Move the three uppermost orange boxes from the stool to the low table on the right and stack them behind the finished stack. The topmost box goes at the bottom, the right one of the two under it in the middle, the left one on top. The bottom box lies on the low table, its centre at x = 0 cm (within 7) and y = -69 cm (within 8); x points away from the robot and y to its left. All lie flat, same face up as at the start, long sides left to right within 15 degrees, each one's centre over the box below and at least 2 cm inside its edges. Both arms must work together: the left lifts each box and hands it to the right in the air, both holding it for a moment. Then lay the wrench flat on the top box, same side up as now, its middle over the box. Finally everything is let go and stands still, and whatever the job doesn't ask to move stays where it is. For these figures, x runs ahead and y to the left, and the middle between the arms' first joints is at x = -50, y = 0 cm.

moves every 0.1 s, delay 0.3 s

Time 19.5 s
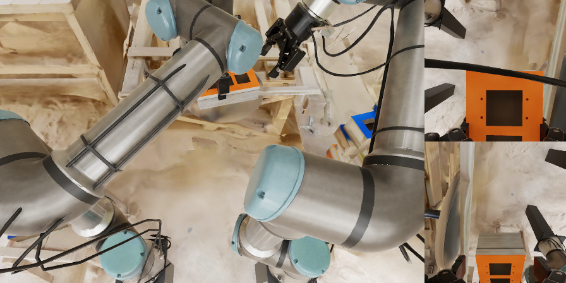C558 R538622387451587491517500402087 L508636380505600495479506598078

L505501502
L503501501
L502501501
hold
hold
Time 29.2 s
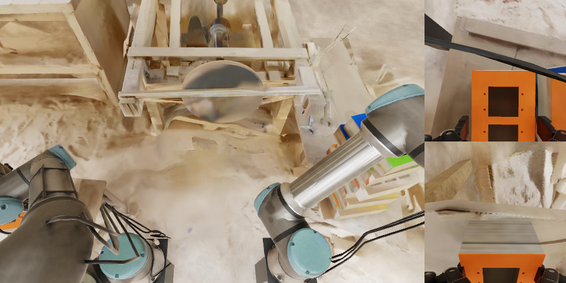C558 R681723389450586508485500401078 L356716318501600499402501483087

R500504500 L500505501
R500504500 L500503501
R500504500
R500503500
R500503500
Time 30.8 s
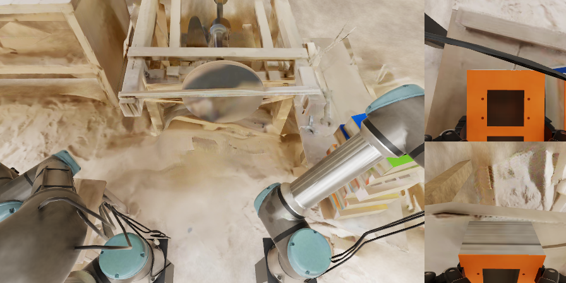C558 R681724389450586508485501401078 L356721318501600500402501483087

R501498499500500500510 L500495499500500500481
R502494500 L500492499500500500482
R508480499 L501482500500500500482
R513466498 L501473500
R514449500 L504456502
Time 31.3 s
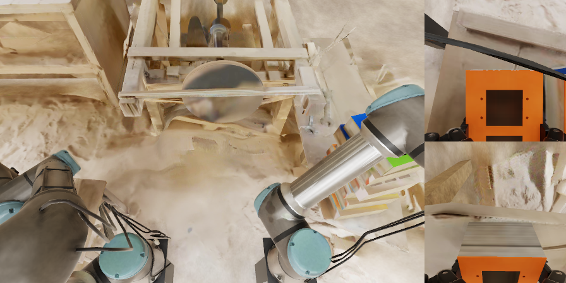C558 R681724389450586508485500401087 L357720318501600500402501483078

R512436502 L508442504
R502429506 L510436506
R493426509 L512433507
R489439509 L510447505
R488453508 L508460504
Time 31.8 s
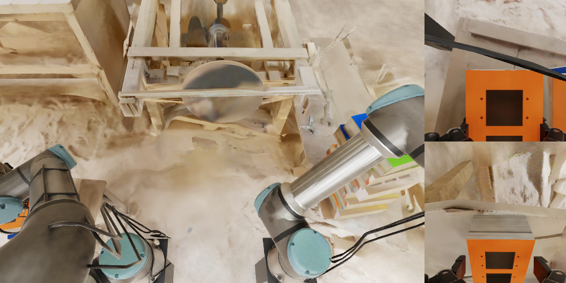C558 R684712389449586508485500401087 L358709318501600499402501483078

R492469506 L505475502
R495481504 L502486501
R498489502 L501492501
R499493502 L500496501
R500495501 L500497501
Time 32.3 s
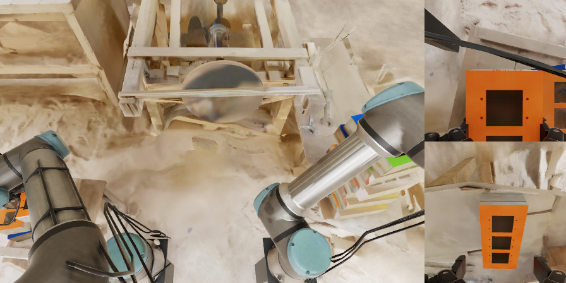C558 R681698391449586508485500401087 L360696319501600499402501483078

R500496501 L500498500
R500497501
R500498501
R500498500
hold
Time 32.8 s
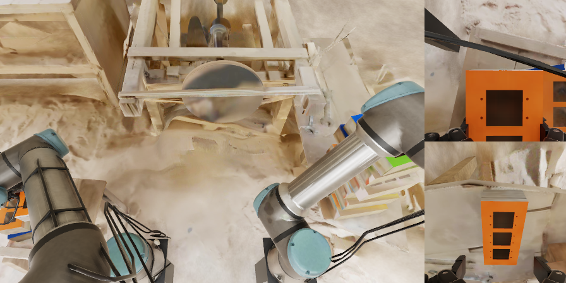C558 R681697391450586508485500401087 L360696320501600499402501483078

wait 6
R500499500 L500499501
R499498500 L501498501500501500490
R497488502 L507489504500505500490
R495478504 L513480507500509500490
R491456508499501499500 L526462514500517500490
R487437511499501498500 L537447519500524500490
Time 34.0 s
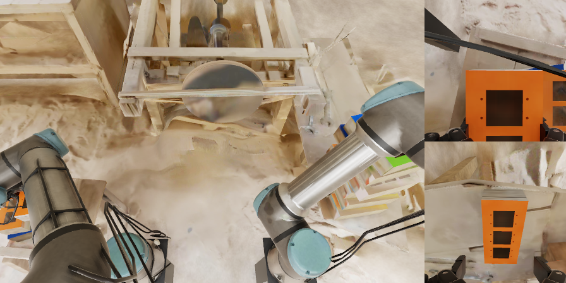C558 R681696391450586508485501401087 L360695320501600500401501483078

R483419514499501497500 L547432525500531500490
R480406516499501497500 L554421528500536500490
R472403517499501496500 L561418531500538500490
R464404517499500495500 L566417532500539500490
R449414517499499494500 L574426534500537500490
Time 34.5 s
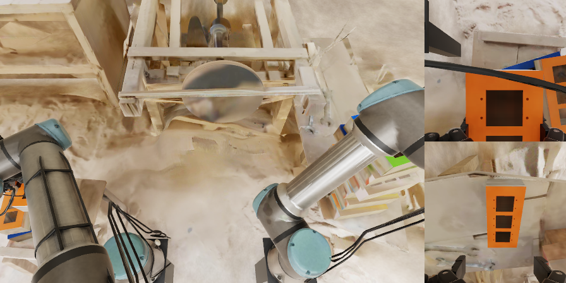C558 R678680394451587508484500401087 L370681325501600500400501505078

R436423517499497493500 L581435535500535500490
R422435516499496492500 L589448537500533500490
R411443516499495491500 L595458539500531500490
R404450514499494491500 L600466540500529500490
R400455511499493492500 L603471541500528500490
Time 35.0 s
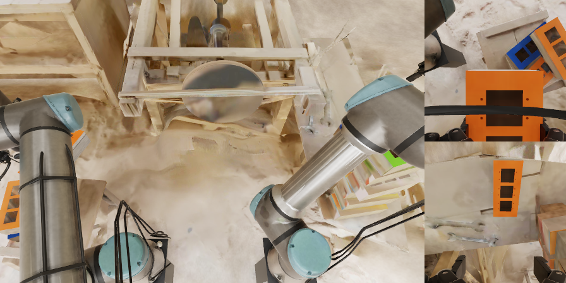C558 R664653400456590506485500401087 L392658335501600499410501543078

R397458505499493494500 L605473542500527500490
R396461498500492496500 L606474542500527500490
R394463490500491499500 L607475542500527500490
R393465484500490502500 L608475542500527500490
R392467480500490503500 L608476542500527500490
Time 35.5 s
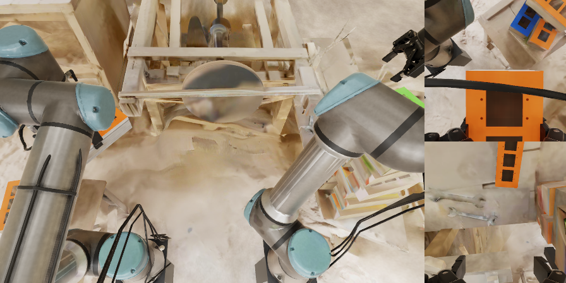C558 R635638404463593503492500400087 L422648348500600499426501567078

R391468477500489505500 L608476543500526500490
R391471476499490505500 L607477542500526500490
R391473475499490506500 L607479542500525500490
R390478475499491506500 L606483541500523500490
R389483475499491506500 L605487540500522500490
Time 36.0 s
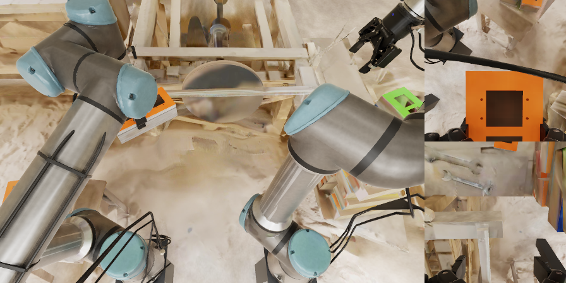C558 R603628399461592499502500400087 L454640360500600500448501585078

R389489476499492506500 L603493539500519500490
R388493476499493506500 L602498537500517500490
R392496477499493506500 L598501535500515499490
R395498478499494506500 L594503534500514499490
R412499481499495505500 L580504528500511499490
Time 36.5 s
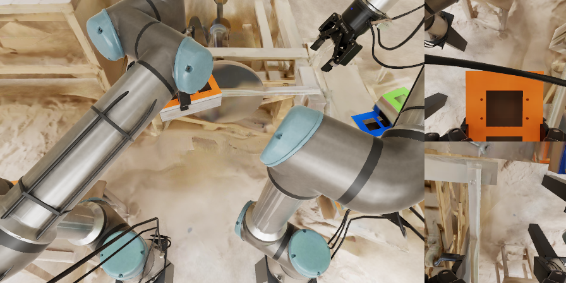C558 R570622393456590495512500401087 L485636372500600499468501595078

R427500485499496504500 L567504524500509499490
R449500489499497503500 L548503516500506500490
R467500493 L532503511500504500490
R481501496 L519502506
R490501498 L511502503
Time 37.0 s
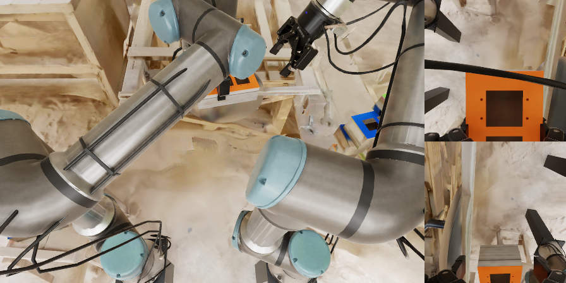C558 R542621388452587491517500401087 L509636381501600499480501598078

R495501499 L506501502
R497501500 L503501501
L502501501
hold
hold
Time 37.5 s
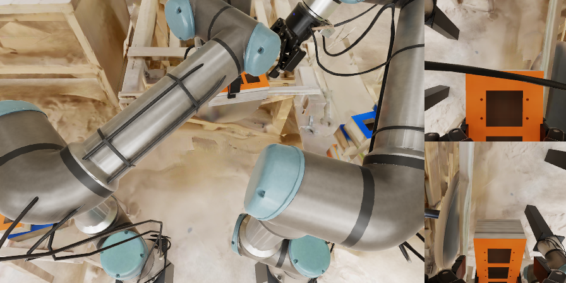C558 R538622387451587490518499402087 L514637382501600499482501598078

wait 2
R499502500
R499503500
R494513498
R489521496500501499500
R483531494
R479539493
R479538494
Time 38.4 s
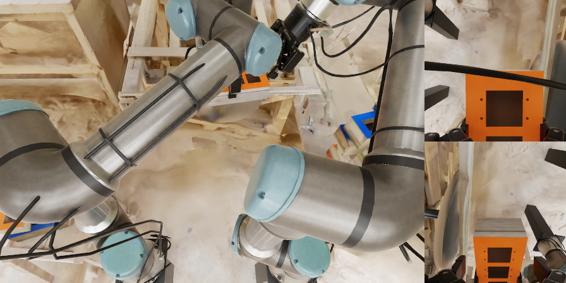C558 R537623387451587490518499402087 L514637382501600499482501598078

R480535495
R485526496
R490518497
R494510498
R497505499
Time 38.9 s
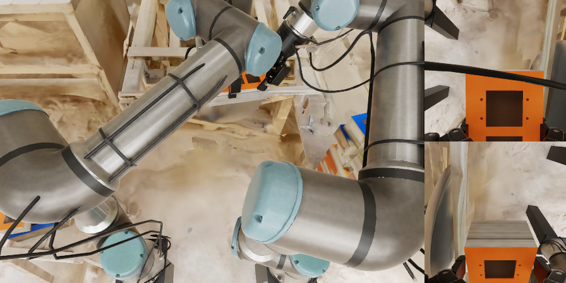C558 R531633385451587491517499401087 L514637382501600499482501598078

R499503499
hold
hold
hold
R500499500500500500472
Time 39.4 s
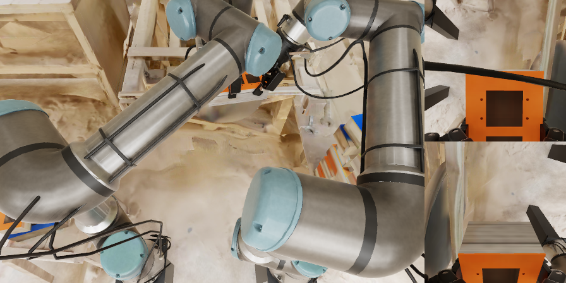C558 R529636385451587491517499401087 L514637382501600499482501598078

R500498500500500500472
R500498500500500500472
R500497500
R500497500500500500480
R500498500500500500482
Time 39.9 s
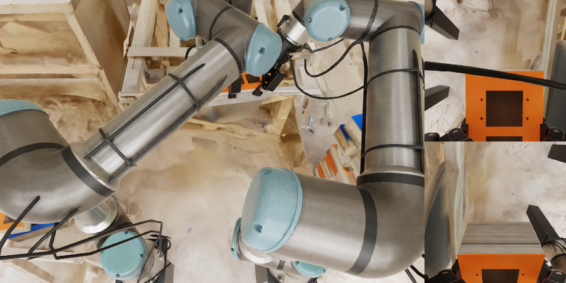C558 R529637384451587491517499401080 L514637382501600499482501598078

R500498500500500500482
R500498500500500500482
hold
L500499500500500500514
R500498500 L500498500500500500510
R500498500 L500498500500500500510
R500498500 L500498500500500500510
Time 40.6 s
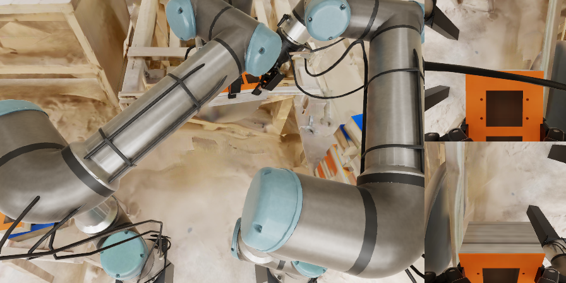C558 R529636384452587491517499401078 L514637382501600499482501598078

L500496500500500500508
L500495500
L499487499
L498480499
R506500502 L488474496500497500500
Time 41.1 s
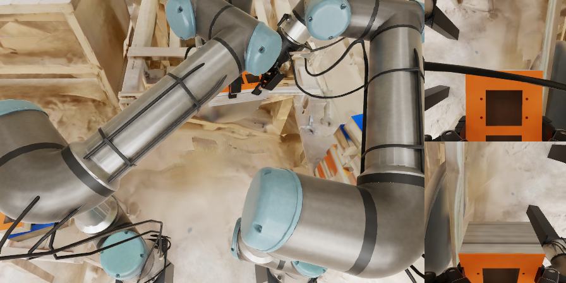C558 R529636384451587491517499401078 L514636382501600499482501598087

R512501503 L477470493500495500500
R528501506 L456475487500489500500
R543501508 L437480481500485500500
R562498511500502498490 L419488476500480500500
R577496514501503497490 L406495472500477501500
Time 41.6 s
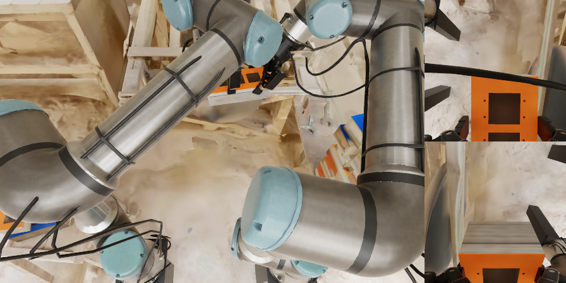C558 R531636385451587491517499401078 L511630381501600499479501598087

R591492516501504496490 L398500470500475501500
R599490517501505495490 L394503469500474501500
R605490518501506494490 L393508467500474501500
R608491519501507494490 L394512466499473501500
R610497521501508494490 L396520463499473501500
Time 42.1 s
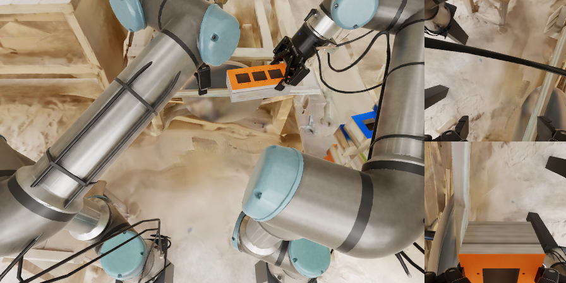C558 R552634389453588493515500401078 L485627374500600500459501591087

R611502523501509494490 L398527462499473500500
R611508526500510494490 L400534460500472500500
R612513527500511494490 L401538459500472500500
R612517528500511494490 L403541458500472500500
R612520528500511494490 L403543458500472500500
